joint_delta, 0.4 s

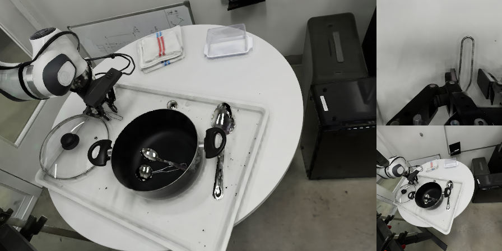R joints 16 64 4 -94 -6 158 -66, 585 214 17, -1 0 -100, -100 1 1, 33. Camera 358 -449 615, 38 48 -79, 48 -83 -27

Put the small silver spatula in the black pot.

R499502501500498505500467
